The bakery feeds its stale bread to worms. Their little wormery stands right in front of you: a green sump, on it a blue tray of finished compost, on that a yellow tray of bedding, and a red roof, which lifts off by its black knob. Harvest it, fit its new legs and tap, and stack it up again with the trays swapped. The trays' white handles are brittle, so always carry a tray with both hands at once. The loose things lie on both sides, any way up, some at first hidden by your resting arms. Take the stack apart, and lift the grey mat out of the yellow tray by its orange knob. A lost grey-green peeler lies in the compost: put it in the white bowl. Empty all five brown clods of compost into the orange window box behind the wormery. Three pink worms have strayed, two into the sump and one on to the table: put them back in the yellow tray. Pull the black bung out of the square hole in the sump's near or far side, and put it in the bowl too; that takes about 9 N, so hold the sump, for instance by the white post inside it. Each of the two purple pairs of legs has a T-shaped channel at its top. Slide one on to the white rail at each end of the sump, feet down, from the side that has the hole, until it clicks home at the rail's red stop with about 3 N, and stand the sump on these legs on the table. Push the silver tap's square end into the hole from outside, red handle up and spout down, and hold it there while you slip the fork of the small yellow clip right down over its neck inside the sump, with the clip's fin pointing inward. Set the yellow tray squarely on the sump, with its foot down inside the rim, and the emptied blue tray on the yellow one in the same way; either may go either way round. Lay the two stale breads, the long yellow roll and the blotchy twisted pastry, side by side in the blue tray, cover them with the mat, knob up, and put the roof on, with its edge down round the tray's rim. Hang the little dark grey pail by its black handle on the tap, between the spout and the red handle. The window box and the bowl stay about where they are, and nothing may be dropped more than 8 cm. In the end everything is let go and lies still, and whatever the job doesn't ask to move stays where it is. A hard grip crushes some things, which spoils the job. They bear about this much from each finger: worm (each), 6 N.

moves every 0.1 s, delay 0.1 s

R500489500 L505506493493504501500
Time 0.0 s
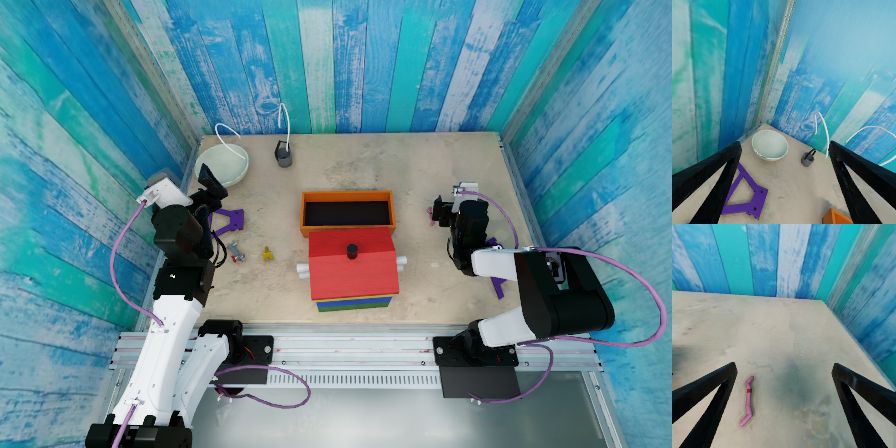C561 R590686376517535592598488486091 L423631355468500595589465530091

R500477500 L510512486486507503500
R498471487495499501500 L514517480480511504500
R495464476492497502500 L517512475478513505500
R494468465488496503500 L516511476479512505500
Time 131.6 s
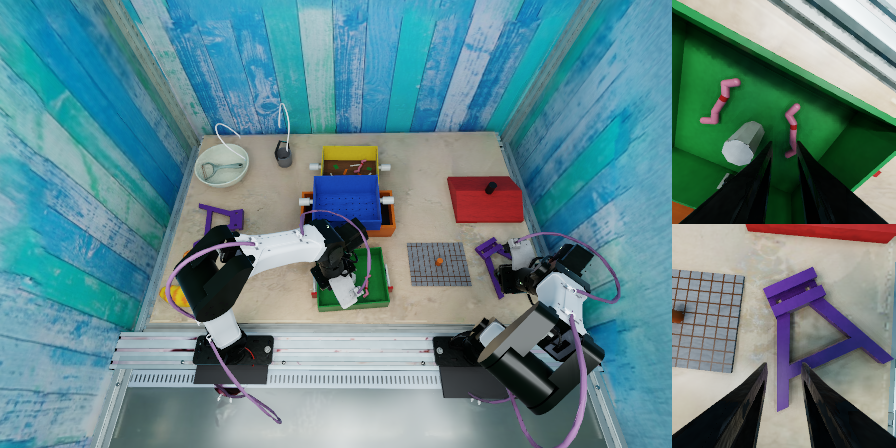C561 R615703325495587549600501509032 L504707318512599491414505449024

L496514493497500503500
L496515493497500503500
L496512493497500502500
L498507495
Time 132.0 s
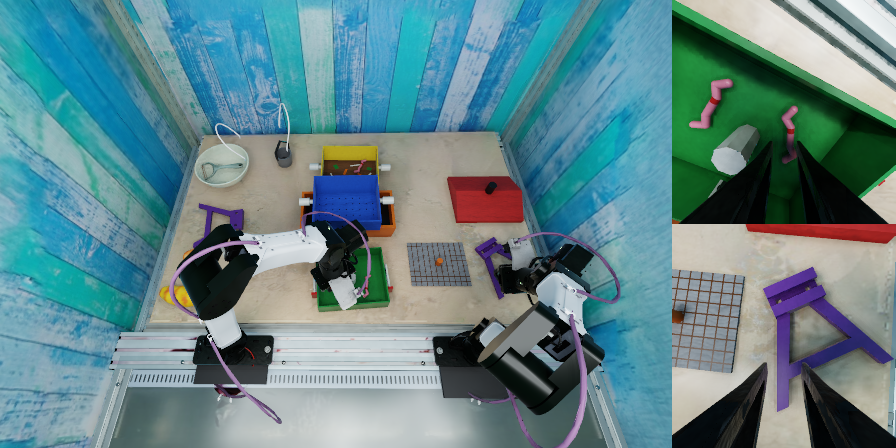C561 R615703325495587549600501509032 L503710318510599489414503448024

L500502497
hold
hold
hold
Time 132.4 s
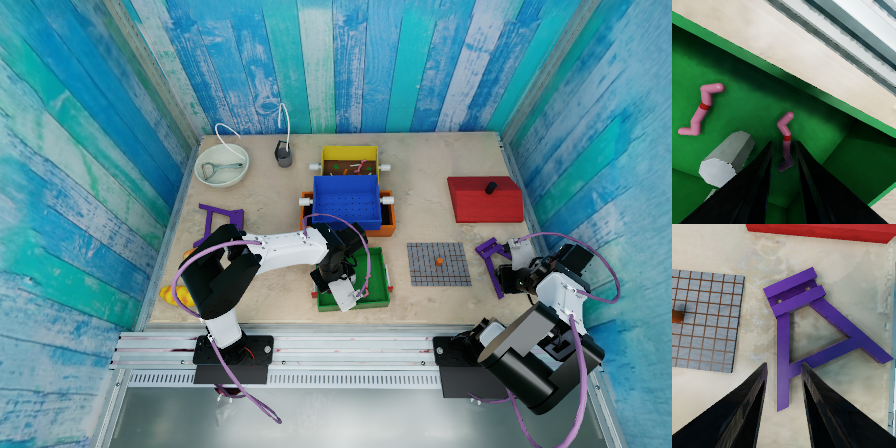C561 R615703325495587549600501509032 L503711317510599488414502448024

L499500500500500501484
L499500500500500501484
L499500500500500501492
hold
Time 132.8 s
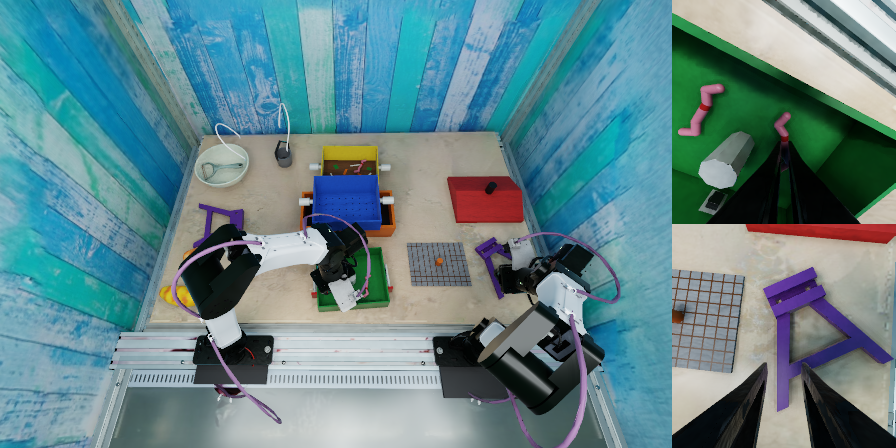C561 R615703325495587549600501509032 L503711317510599488414502448007

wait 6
L499497500
L499494500
L499484500
L499474500
L499466501
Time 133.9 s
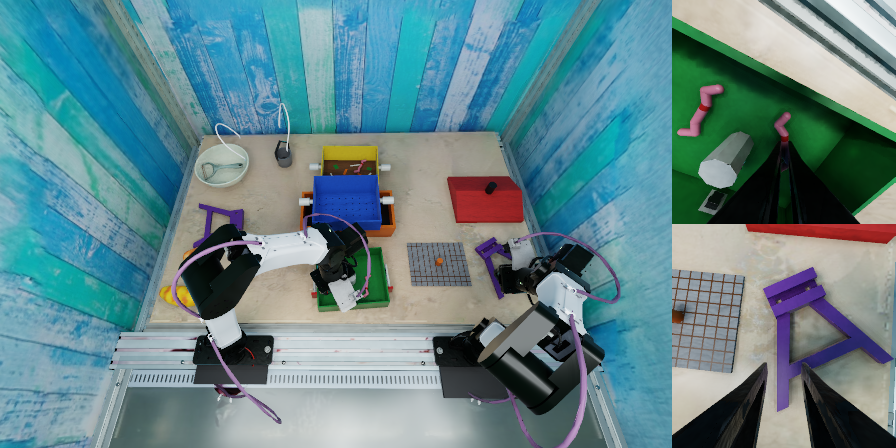C561 R615703325495587549600501509032 L503710316509599487414501448007

L499461501
L497467499
L497474499
L496481499
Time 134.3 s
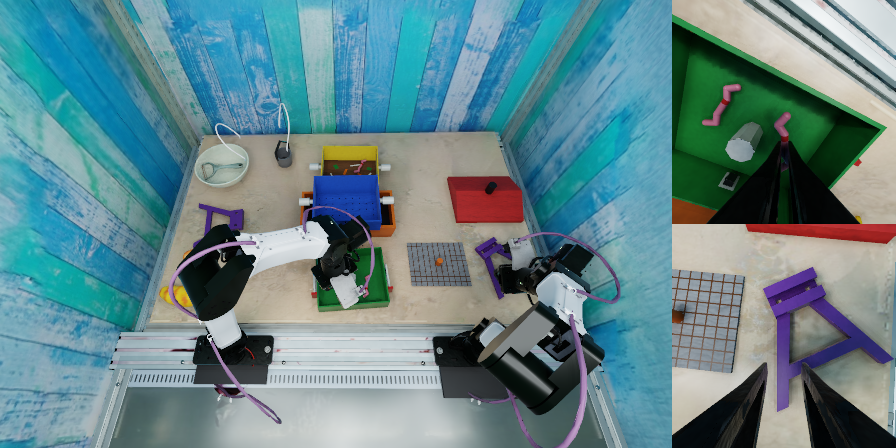C561 R615703325495587549600501509032 L503704317508599486414500448007

L497485500
L499485501502500498500
L500485502503500497500
L501486502503500497500
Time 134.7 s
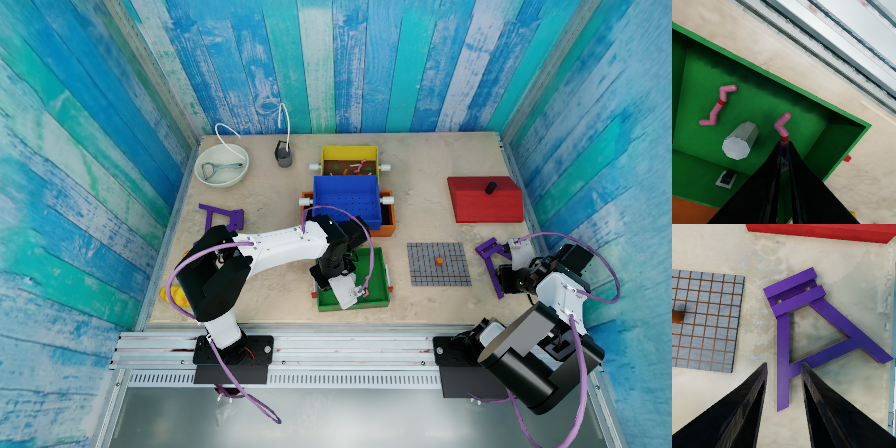C561 R615703325495587549600501509032 L503702316507599486414499448007

L501490502
L500496502
hold
L499502501
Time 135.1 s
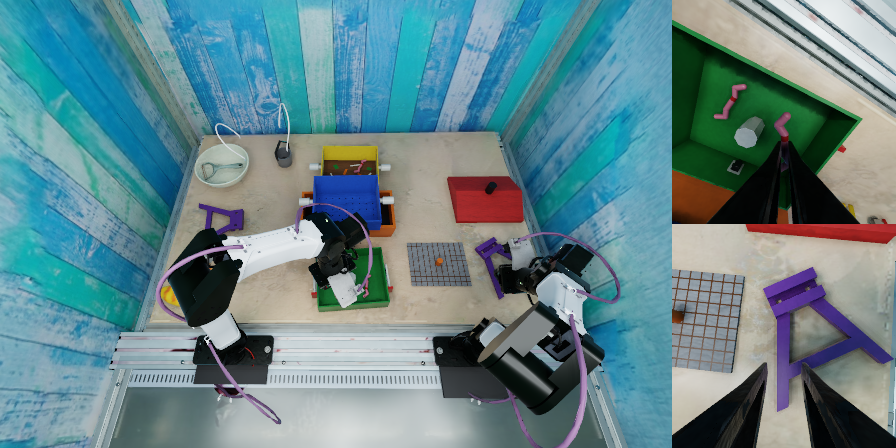C561 R615703325495587549600501509032 L503699316510599488414502448007

L499502501
L499502501
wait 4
L500490509501496499500
L500478518503493498500
L501461531505489496500
L500449541507485495500
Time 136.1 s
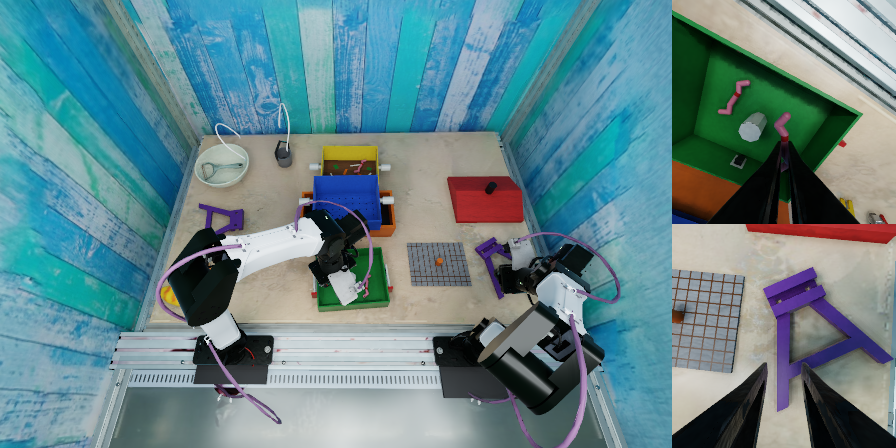C561 R615703325495587549600501509032 L504695320512599491416505445007

L497442544508482495500
L495441543508482496500
L493444543507481497500
L492447544506481497500
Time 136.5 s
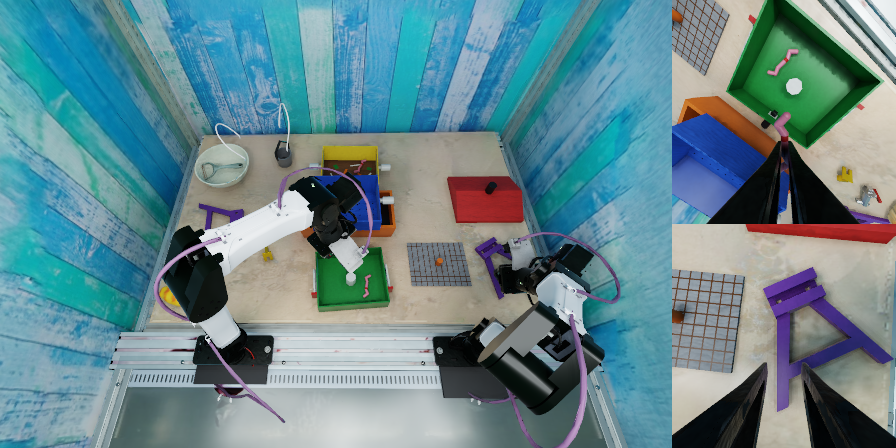C561 R615703325495587549600501509032 L505675336521598505428519433007

L492463543504483498500
L493480541502485500500
L495492539500486501500
L497498528499490502500
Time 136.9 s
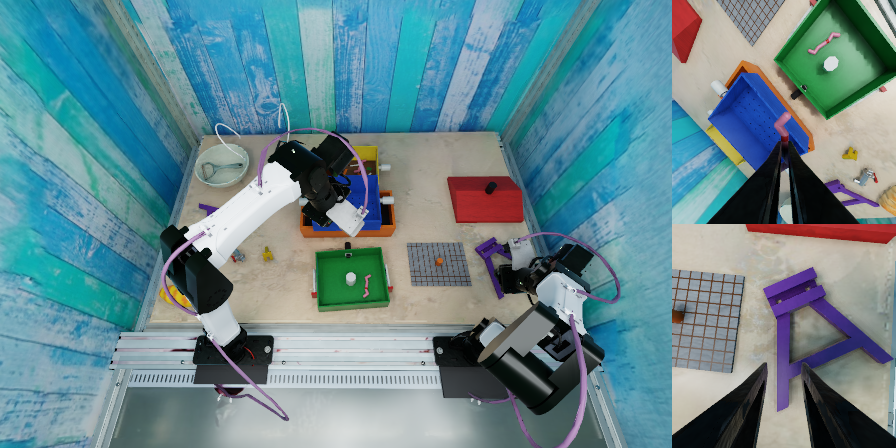C561 R615703325495587549600501509032 L504662350524596515441527424007

L499499532501490500500
L499500537502490499500
L499500547503488498500
L499503538503490499500
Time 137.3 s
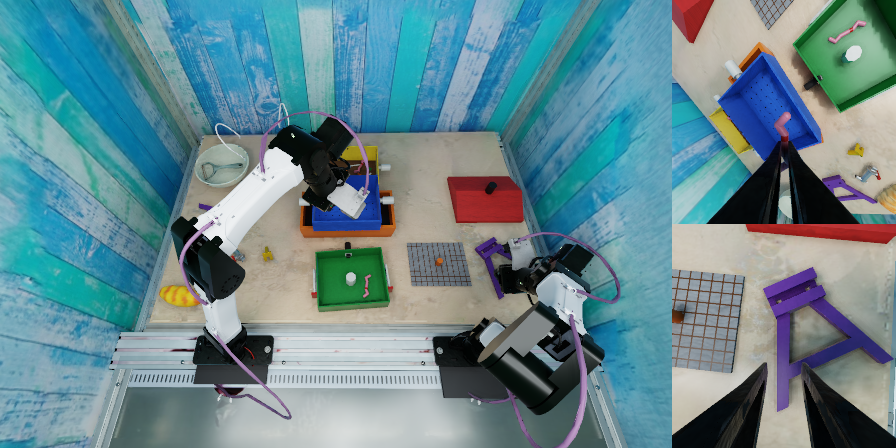C561 R615703325495587549600501509032 L504659360525595520449530420007

L500506538503490498500
L501506540503490498500
L503505552505488496500
L501507543504490497500
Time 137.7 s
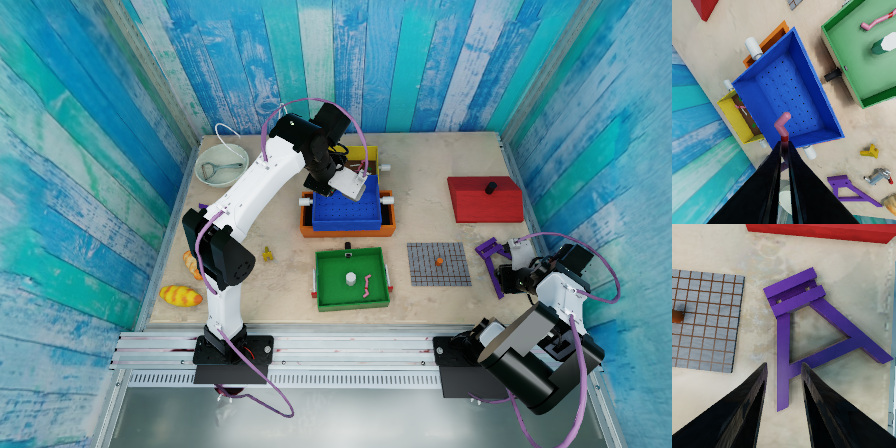C561 R615703325495587549600501509032 L504658371525593526457535417007

L500512541504489498500
L502513543505489497500
L504513553506488496500
L504513546506490496500
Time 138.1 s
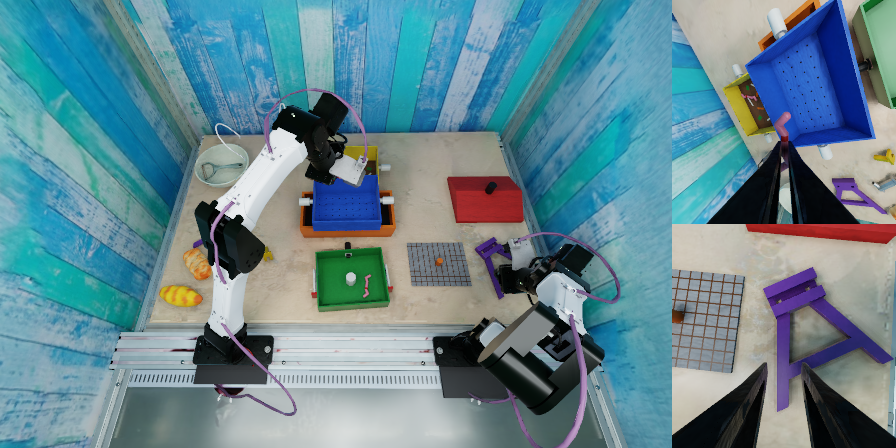C561 R615703325495587549600501509032 L503661380523593529465536414007

L504518547507489496500
L504521546508489495500
L506524554510487494500
L505521548508489495500
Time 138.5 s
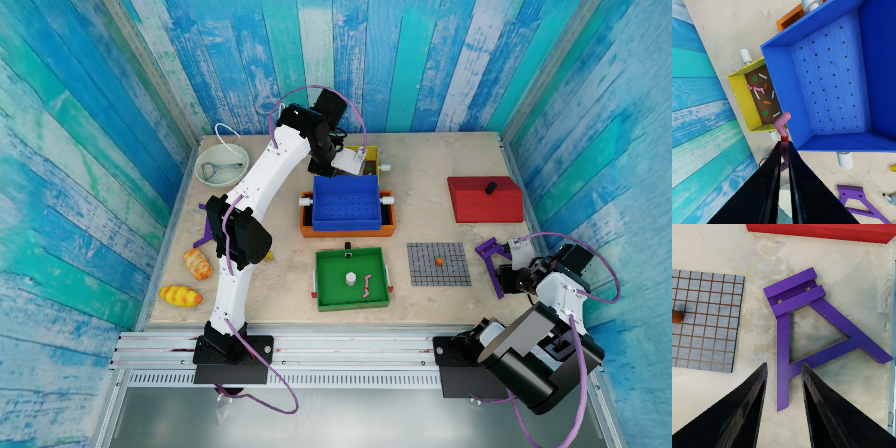C561 R615703325495587549600501509032 L503665389522591535473540412007

L505526549508489495500
L506526550510489494500
L506527554512487493500
L505523546510489494500
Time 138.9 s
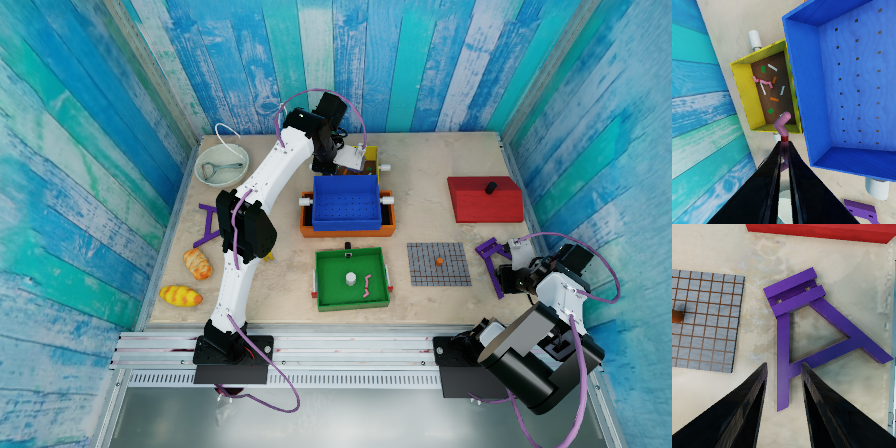C561 R615703325495587549600501509032 L503672399521589540483544412007

L504530546509489494500
L504536547509488495500
L504539551510487494500
L502542553510486494500
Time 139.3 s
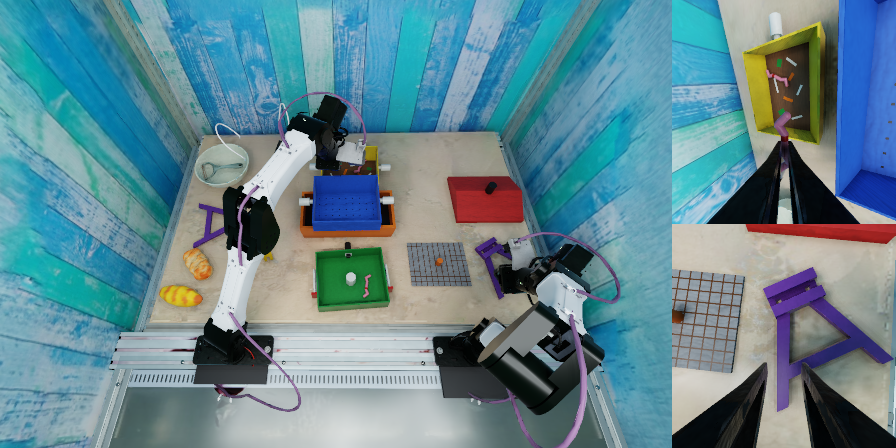C561 R615703325495587549600501509032 L504679407520586547492549413007

L502540552510486494500
L501528543510489495500
L503519536510492495500
L504513531510495495500
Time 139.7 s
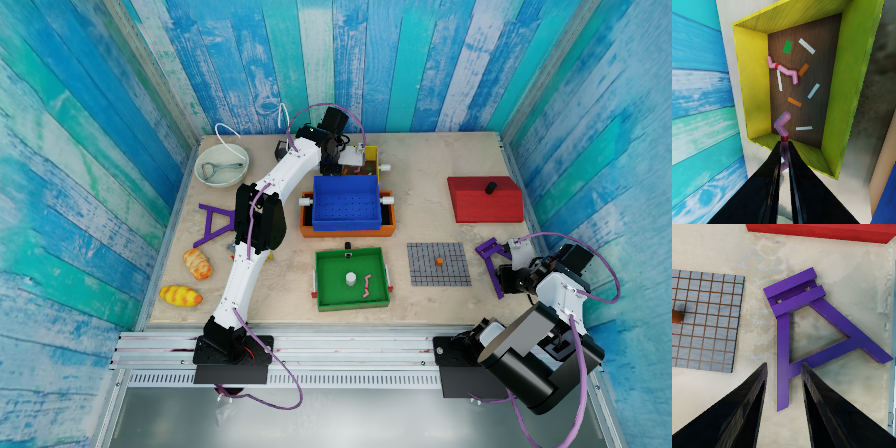C561 R615703325495587549600501509032 L503691415516586549500550413007

L505510527509496495500
L503519525507497496500
L502525523505497497500
L501525521504497498500
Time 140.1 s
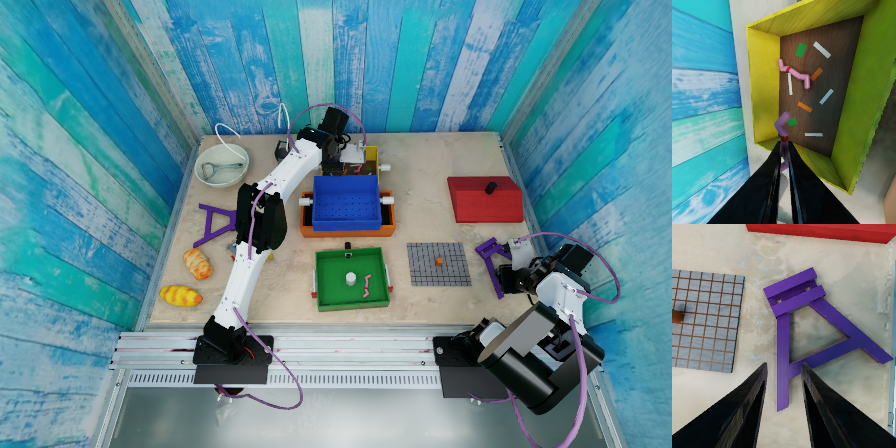C561 R615703325495587549600501509032 L505691418517583553503554416007

L500526519504497498500
L501522519504497498500
L501519519505497498500
L501519519505497498500
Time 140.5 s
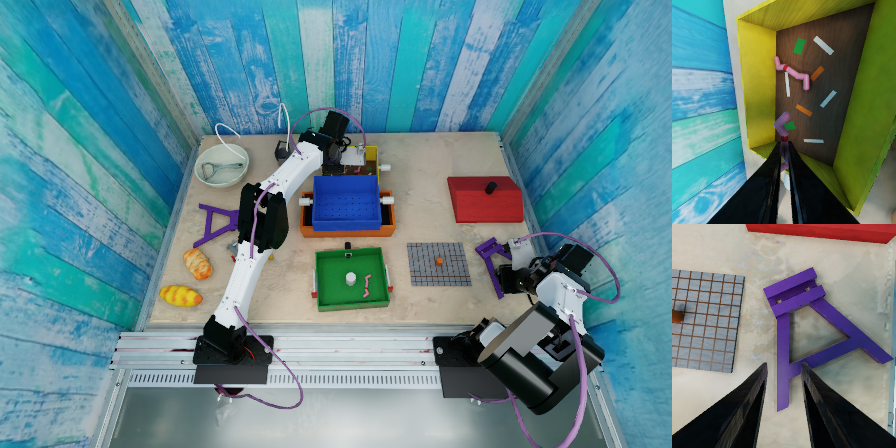C561 R615703325495587549600501509032 L505695419517583552503553415007

L501519519505498498500
L501519519505498498500
L500518518505498498500
L500517517504498498500
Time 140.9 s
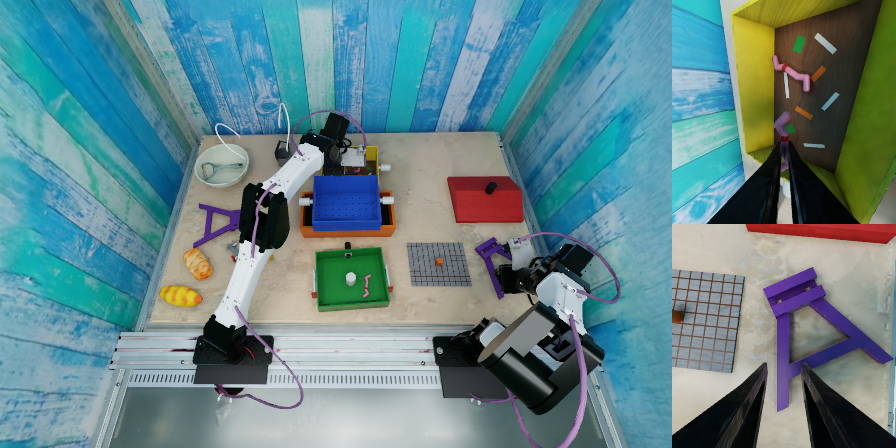C561 R615703325495587549600501509032 L505697420517583553503553415007

L499515516504498498500
L499515515504498498500
L500513516504498498500
L500513515504498498500
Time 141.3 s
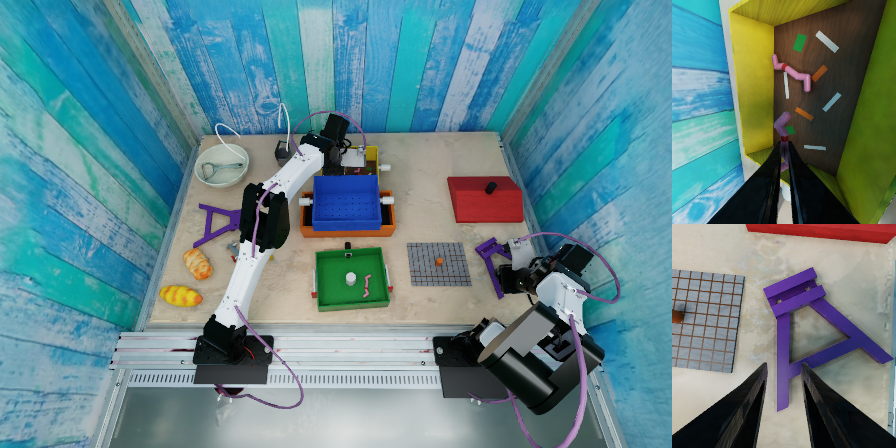C561 R615703325495587549600501509032 L505698421517583554503554416007

L500512513503498498500
L501504511504498498500
L502496509504499498500
L503492506504499498500
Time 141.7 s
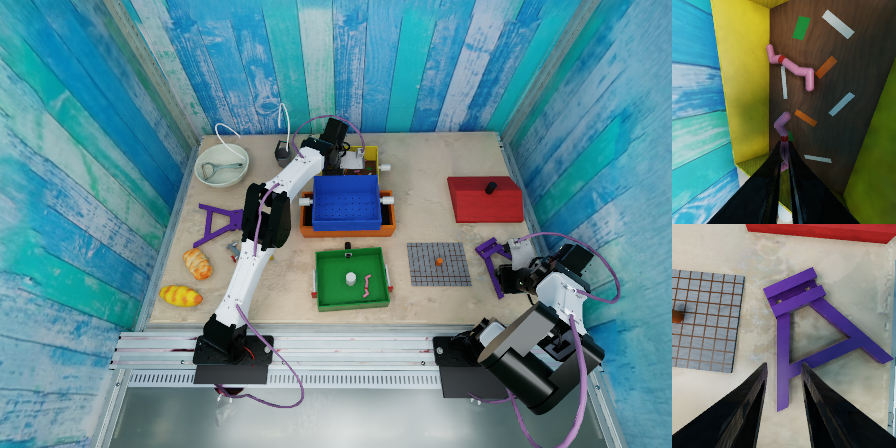C561 R615703325495587549600501509032 L504702423517582555505555416007

L502495502
L501496500
L500498499
L500499497
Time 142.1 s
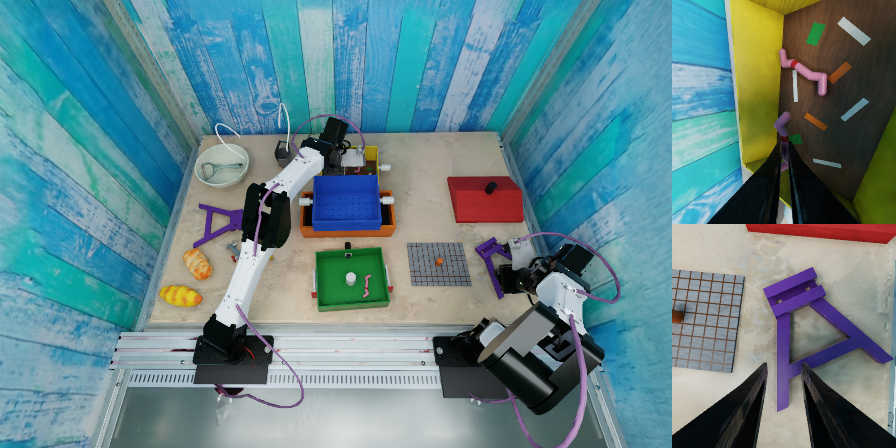C561 R615703325495587549600501509032 L505701425517580557506557418007

L500499497
L500499497
L500497498
L501495499
